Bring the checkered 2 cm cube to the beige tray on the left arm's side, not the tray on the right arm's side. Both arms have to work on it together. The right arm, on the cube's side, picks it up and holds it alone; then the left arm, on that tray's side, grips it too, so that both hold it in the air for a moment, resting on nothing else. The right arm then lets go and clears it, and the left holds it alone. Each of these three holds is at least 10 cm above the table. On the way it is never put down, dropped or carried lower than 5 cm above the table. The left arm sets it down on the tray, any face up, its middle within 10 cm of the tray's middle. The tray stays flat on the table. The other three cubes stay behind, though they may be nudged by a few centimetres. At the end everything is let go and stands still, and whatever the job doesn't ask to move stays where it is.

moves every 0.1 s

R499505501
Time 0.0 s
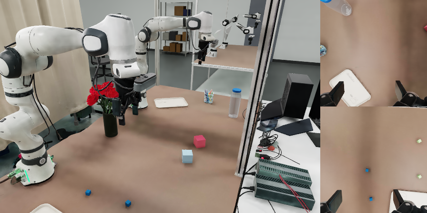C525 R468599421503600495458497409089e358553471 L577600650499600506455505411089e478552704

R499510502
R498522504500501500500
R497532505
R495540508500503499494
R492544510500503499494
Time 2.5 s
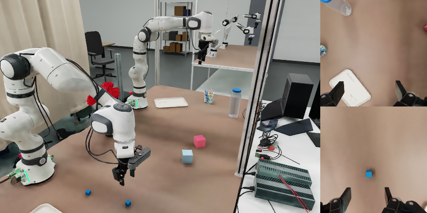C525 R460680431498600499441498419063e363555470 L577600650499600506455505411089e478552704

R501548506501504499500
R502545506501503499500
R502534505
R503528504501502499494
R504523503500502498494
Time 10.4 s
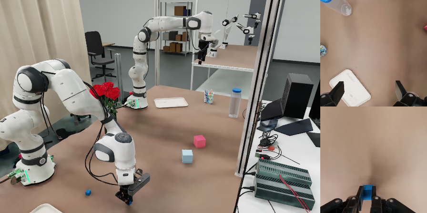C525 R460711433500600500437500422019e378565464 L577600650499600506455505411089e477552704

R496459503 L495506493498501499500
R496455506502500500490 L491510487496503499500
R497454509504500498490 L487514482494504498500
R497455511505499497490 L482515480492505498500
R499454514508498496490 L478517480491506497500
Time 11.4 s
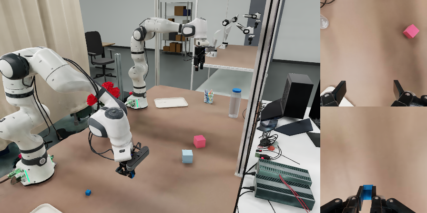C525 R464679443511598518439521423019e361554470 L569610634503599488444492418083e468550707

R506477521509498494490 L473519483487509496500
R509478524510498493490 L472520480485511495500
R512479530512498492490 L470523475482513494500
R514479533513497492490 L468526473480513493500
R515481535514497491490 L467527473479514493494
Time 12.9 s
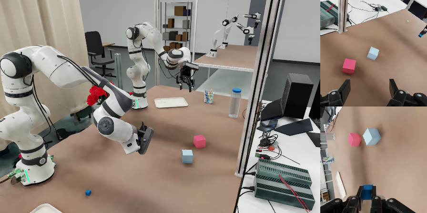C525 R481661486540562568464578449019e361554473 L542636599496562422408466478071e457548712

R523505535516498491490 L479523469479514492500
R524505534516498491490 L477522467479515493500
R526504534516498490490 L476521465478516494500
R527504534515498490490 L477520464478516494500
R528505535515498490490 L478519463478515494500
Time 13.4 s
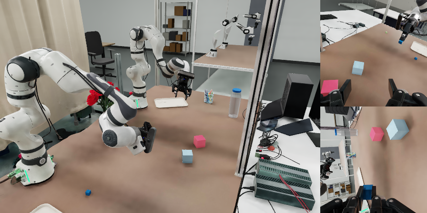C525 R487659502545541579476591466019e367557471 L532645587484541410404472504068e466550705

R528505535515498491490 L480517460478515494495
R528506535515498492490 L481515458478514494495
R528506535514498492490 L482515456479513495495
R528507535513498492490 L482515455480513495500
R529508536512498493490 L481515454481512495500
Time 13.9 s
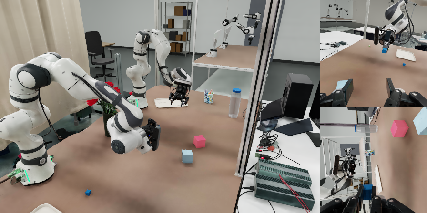C525 R494657517546521586488598483019e376562468 L523651575470520407405484528062e478555694

R529508537512499493490 L480514453481511496500
R529509539511499494490 L480513453482510496500
R528510540511499495490 L479512453484510497500
R528510541509498496490 L482510456486508497494
R529510542507499497490 L485507459488507498494
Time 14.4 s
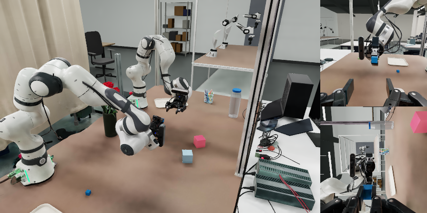C525 R501655532546505589497600496019e384569468 L514657560458505409409495542058e488564682

R528511539505499498490 L488504464490505499500
R523512530504499499490 L493501473493503499500
R517515517 L493500475495501500500
R512517506 L492498476496500500500
R509517500 L491498476
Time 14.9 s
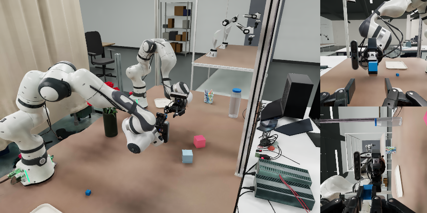C525 R506654541545499589500600501019e389574469 L510658552454500411411499546056e492570677

R507516499 L492499478
R506516499 L494501480
R506516500 L496502482
R505515500 L498503484
R504513500 L498503484
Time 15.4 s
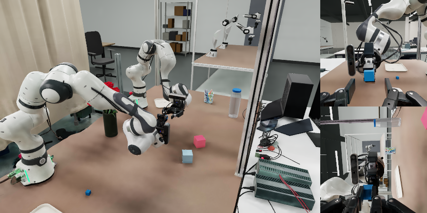C525 R507656541545499589499600502019e391575468 L507658547453498412412500547056e492571674

R503508501 L498503484
R501504501 L498502485
L499502488
L501502490
R498498500 L502502492
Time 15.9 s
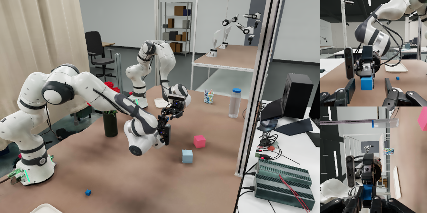C525 R508658541545500589499600501019e392577469 L506658544453498412412500547056e492572673

R498498499 L503502493
R497498499 L503502493
R497498499 L502502493
R497498500 L501502494
R497498500 L500501496
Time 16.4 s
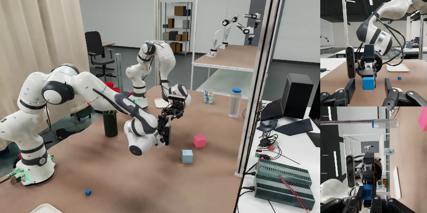C525 R508658541546500589499600501019e392577469 L507658543455499411411500545056e492573673

R497499500 L500501498
R497500500
R497501500
R497502500
R497501500
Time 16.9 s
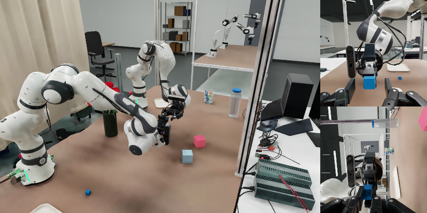C525 R508658541545500589499600501019e391576469 L507658542455499411411500545056e492573672

R498501500
hold
hold
hold
hold
L501499501500500500460
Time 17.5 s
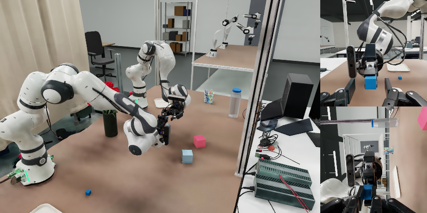C525 R507658541545500589498600501019e391576469 L507658542455499411411500545054e492573672

L501499501500500500460
L501499501500500500460
L501499501500500500460
L500499501500500500468
L500499501500500500477
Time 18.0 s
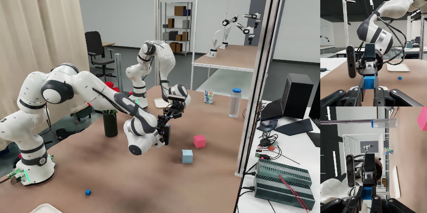C525 R508658541545501589498600500019e391576469 L507658542455499411411500545019e492573672

L501499501500500500481
L501499501500500500481
L501499501500500500481
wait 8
R499500501500500500537
R499500501500500500537
R499500501500500500536
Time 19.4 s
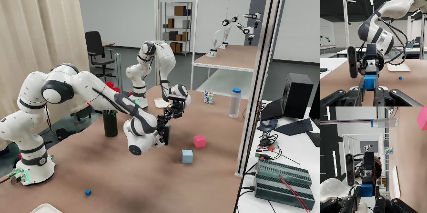C525 R507658541545501589498600500034e391576469 L508658543455499410410500545019e492573673

R500499499500500499526 L498500500
R500497495500501499517 L494500499
R499497492500501499506 L493500499
R494497483 L496500506
R489497475 L501500513
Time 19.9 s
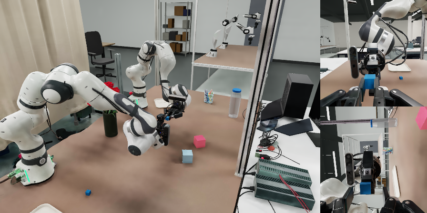C525 R507659540545501589497600500055e391576468 L508658543456499410410500544019e492573673

R485497469 L508501527502501500490
R482496466 L513501540503501499490
R483496469 L514500545503501499490
R483495472 L513499551505501499490
R483495473 L510498553506502498490
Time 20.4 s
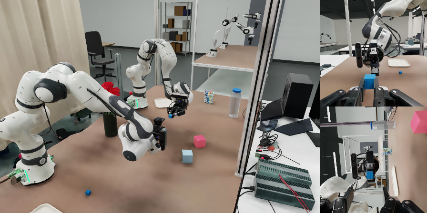C525 R502659530546501589497600501055e388573465 L514660554456503410410501544019e492569678

R483495474 L507498554507502498490
R480495468 L505498555509501498490
R477495461 L503498556510501498490
R474495456 L502499556510501498490
R480495466 L501501557511501497490
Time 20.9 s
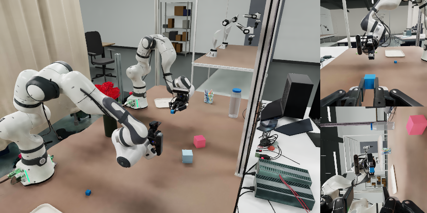C525 R496659518546501589497600500055e384571462 L518660571455513412411502545019e488562686

R487495479 L500502557512500496490
R493495492 L499503556512500496490
R496495500 L498503555513499495490
R497495501 L498504556514499495490
R497495500 L499504555514499495490
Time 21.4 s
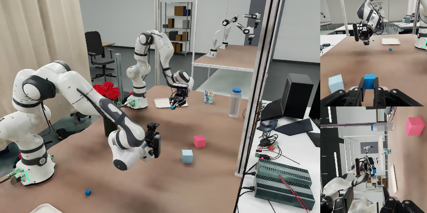C525 R494659514546500589498600501055e383570461 L519662590456527414411501546019e481556695

R498496499 L499503555515499495490
R499498498 L500503556515499494490
R499499498 L499503554515499494490
L499503555515499494490
L499503555515499494490
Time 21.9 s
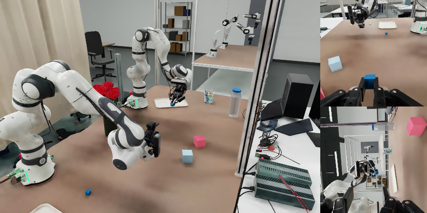C525 R494658514546500589498600501055e382569461 L520663608459544420411500546019e472551704

L500503554515499494490
L500503554515499493490
L501503555515499493490
L500503554515499493490
L501503554515498493490
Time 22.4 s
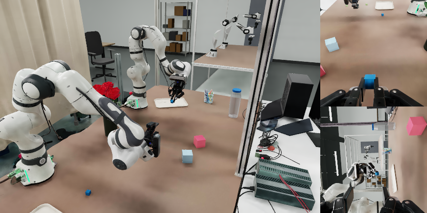C525 R494658514546500589499600500055e382569461 L521665626463560429411500546019e462548712

L501503554515498492490
L501503553515498492490
L501503554515499492490
L501503554515499492490
L501503553515498492490
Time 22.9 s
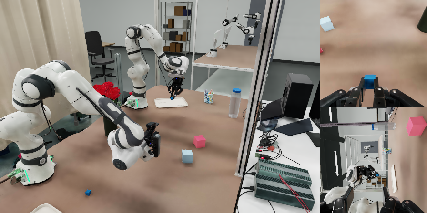C525 R494658514546500589499600500055e382569461 L522666645469575441412500547019e451548719

L502503553515498492490
L502503554515498492490
L502503553515498492490
L502503553514498492490
L502504553514498492490
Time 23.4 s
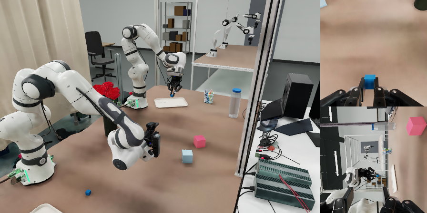C525 R494658514546500589499600500055e382569461 L523668663476586454411499546019e441549723

L502504552514499492490
L502504552515499492490
L503504552515499491490
L503504551514499492490
L503504552514499492490
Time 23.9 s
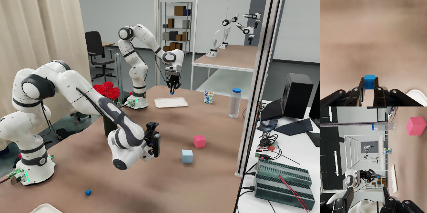C525 R494658514546500589499600500055e382569461 L524669682482593468411499546019e432551724

L503504553514499492490
L503504552513499492490
L503504552513499492490
L504504552513499492490
L504504551512499493490
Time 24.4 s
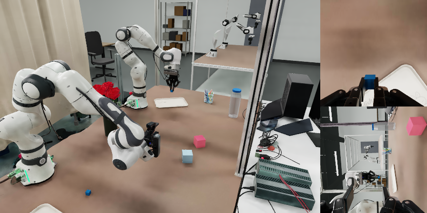C525 R494658514546500589499600500055e382569461 L525670700490598482411499545019e425553723

L504507551511499493490
L504509552511500494490
L503511551510500494490
L503516550509501495490
L503520549508502495490
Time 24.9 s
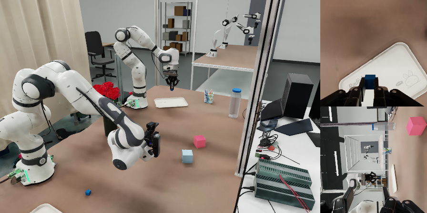C525 R494658514546500589499600500055e382569461 L527674717496600493410499543019e422553720

L503523547508502496490
L503530543506502497490
L503536539504503499490
L503540535502503500490
L502545531502503502490
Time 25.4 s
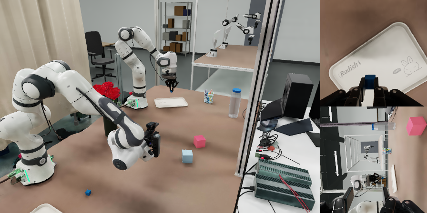C525 R494658514546500589499600500055e382569461 L527684730501600498410502543019e428551718

L503548527502503502490
L502548523502503502490
L502539517501503503490
L501535514501503503490
L502530511501503502490
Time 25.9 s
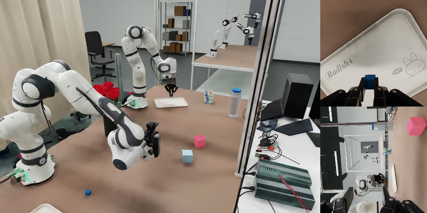C525 R494658514546500589499600500055e382569461 L527698736500600498410501543019e446548720

L504526509501502501490
L504524508
L503521506501502501490
L503518505501503502490
L504516504501503502490
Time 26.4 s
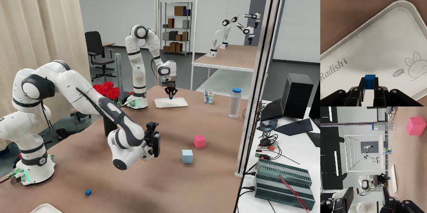C525 R494658514546500589499600500055e382569461 L526704737500600499410500543019e456548722

L505514503500503501490
L505514504
L505513504
L505511503
L505508503
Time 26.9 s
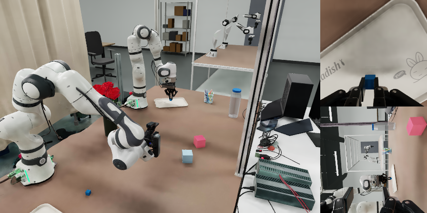C525 R494658514546500589499600500055e382569461 L526708737500600499410500543019e462548722

L505505502
L505504502
L505503502
L505503502
L504503502
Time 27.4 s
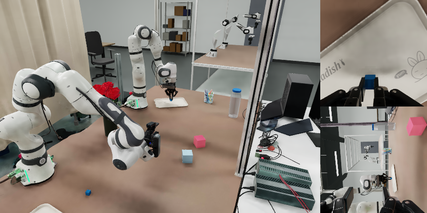C525 R494658514546500589499600500055e382569461 L527708738500600499410500544019e463548722

L503503502
L501502501
hold
hold
hold
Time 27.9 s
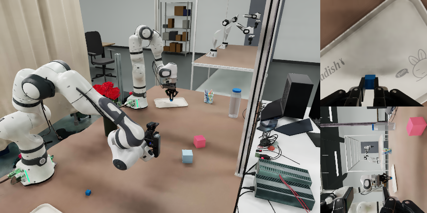C525 R494658514546500589499600501055e382570461 L528709738499600499411500545019e466549722

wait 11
L499502500
L499505500
L499508500
L498511499
L498514499
L497516500
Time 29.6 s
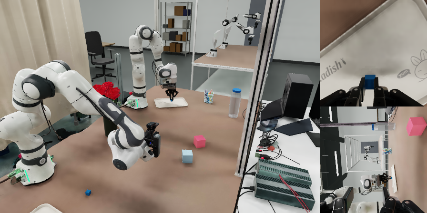C525 R494658514546500589499600501055e382570461 L528710738500600498410501544019e467549722

L497517501
L497517501
L498517501
L499517501
L499517501
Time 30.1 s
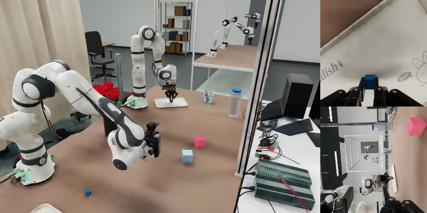C525 R494658514546500589499600501055e382570461 L527713738501600498410501544019e472550722

L500517501
L501518500
L502518499
L502516500
L500500500500500500490
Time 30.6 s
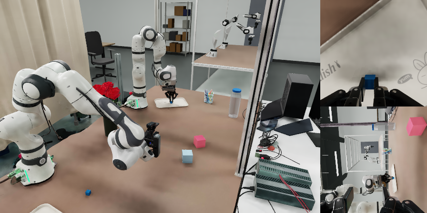C525 R494658514546500589499600501055e382570461 L528715738502600498410503544019e475550721

L500500500
hold
hold
L500500500500500500533
L500500500500500500533
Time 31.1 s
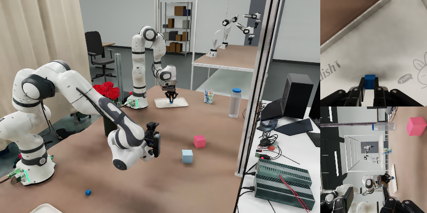C525 R494658514546500589499600501055e382570461 L528715738502600498410503544024e475550721

L500500500500500500533
L500500499500500500523
L500494499500500500514
L500489499500500500505
L499475499
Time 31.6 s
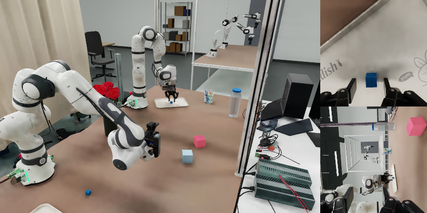C525 R494658514546500589499600501055e382570461 L529713738503600499411503545052e472550721

L496462499
L495452499
L494445499
L493452498
L492462497
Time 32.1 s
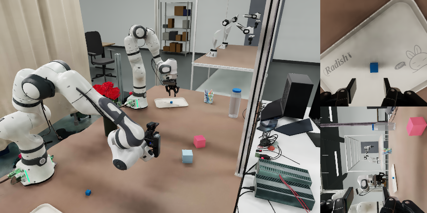C525 R494658514546500589499600501055e382570461 L530699739503600498410503544052e452548720

L492478496
L491490495
L492498496
L493501496
L494502497
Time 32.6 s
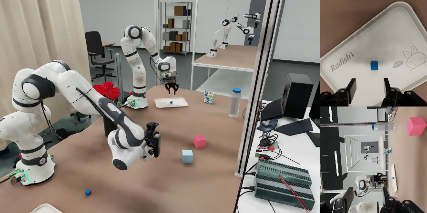C525 R494658514546500589499600501055e382570461 L529694739504600498410505544052e443548719

L495502497
L496501498
L498500498
hold
hold
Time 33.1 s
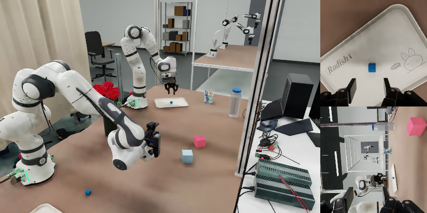C525 R494658514546500589499600501055e382570461 L527695738502600498410503543052e443548719

hold
hold
hold
hold
hold
